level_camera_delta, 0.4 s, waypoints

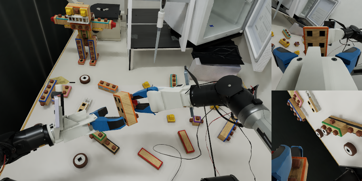R 21 487 380, -77 55 33, 30 77 -57, 18. L -33 471 324, 87 0 49, 37 -66 -66, 91. Camera 705, 4 75 66, 100 -5 0

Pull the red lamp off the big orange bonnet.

R500500500500500500482 L513499511500499500499
